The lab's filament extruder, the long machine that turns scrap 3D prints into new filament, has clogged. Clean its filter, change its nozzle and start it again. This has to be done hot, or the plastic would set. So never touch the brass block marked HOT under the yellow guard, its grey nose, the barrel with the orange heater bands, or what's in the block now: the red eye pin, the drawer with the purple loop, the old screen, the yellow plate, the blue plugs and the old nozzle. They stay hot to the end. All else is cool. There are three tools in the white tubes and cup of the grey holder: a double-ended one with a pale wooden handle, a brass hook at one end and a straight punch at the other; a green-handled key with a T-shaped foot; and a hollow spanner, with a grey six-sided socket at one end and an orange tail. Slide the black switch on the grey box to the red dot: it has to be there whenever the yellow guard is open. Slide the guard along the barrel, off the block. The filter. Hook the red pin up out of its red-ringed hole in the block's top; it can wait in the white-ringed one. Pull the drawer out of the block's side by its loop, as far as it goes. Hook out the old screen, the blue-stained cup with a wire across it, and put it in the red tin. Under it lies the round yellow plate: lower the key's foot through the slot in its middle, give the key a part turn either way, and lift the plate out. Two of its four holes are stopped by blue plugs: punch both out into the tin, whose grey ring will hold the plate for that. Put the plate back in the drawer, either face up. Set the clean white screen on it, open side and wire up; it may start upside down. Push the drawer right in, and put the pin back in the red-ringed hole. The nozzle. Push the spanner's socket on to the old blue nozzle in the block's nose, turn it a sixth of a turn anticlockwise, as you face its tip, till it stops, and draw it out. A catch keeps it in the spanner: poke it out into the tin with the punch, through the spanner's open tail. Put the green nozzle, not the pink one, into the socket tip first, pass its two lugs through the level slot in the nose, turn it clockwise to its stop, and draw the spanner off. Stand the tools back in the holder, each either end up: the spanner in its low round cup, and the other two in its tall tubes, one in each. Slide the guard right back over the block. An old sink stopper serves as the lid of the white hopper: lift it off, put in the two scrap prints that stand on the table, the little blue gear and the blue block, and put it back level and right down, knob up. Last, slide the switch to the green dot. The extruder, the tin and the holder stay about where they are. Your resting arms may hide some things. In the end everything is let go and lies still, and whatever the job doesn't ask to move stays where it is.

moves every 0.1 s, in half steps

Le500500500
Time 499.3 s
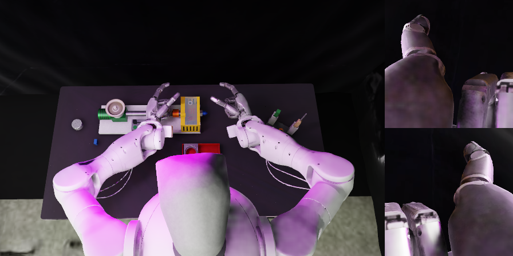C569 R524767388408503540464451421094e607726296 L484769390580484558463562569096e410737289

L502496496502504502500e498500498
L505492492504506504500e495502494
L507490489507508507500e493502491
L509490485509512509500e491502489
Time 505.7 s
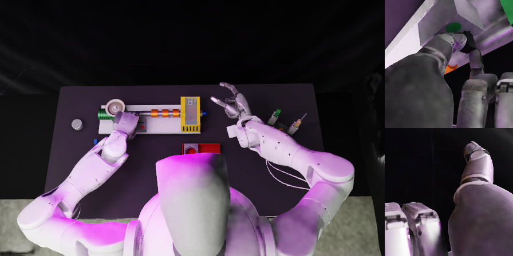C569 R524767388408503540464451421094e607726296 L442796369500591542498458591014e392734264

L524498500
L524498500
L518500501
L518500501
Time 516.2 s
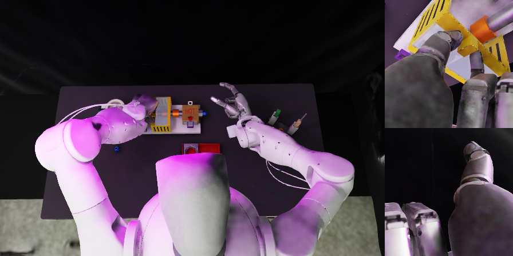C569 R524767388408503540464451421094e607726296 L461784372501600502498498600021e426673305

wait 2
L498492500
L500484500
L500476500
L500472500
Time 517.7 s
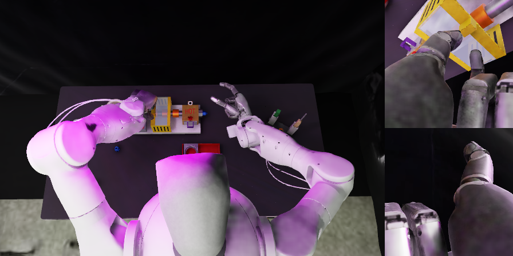C569 R524767388408503540464451421094e607726296 L461776372501600502498498600021e424669301

L492496523500504494500e466526497
L466492545503504492500e437550491
L421490562504498494500e415570479
L362494563504488500500e405582464
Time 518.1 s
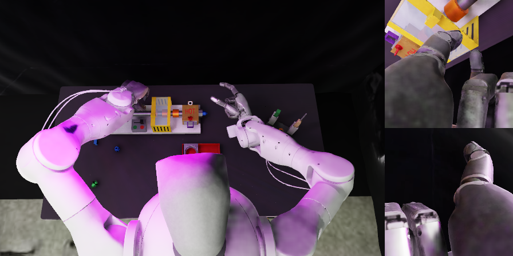C569 R524767388408503540464451421094e607726296 L449774383504600505499495600021e411679298

L302502546502478506500e406584448
L258512517497470512500e415578437
L251520482495464514500e429566432
L284520461493468513500e449548440
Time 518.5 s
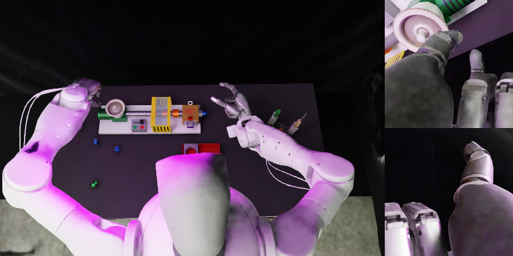C569 R524767388408503540464451421094e607726296 L400776384494600503478496597021e395694286

L363514463493478509500e471528462
L449504484496492502500e489510485
L492500497
hold
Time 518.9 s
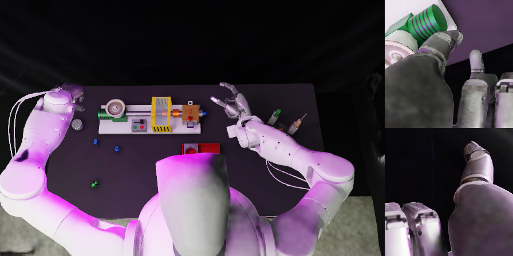C569 R524767388408503540464451421094e607726296 L389777381492600500472498596021e392697282

hold
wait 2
L492514495500496504500e498508498
L477546482497486510500e496524496
L459578465493478515500e495542494
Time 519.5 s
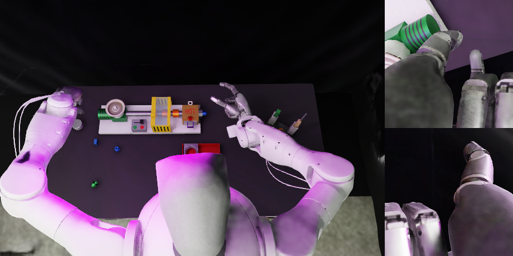C569 R524767388408503540464451421094e607726296 L385784378487599497465498594021e391700281

L450590452491474517500e495550490
L450580448493474517500e495544488
L465552461495484514500e497528490
L485520485498494506500e498512496
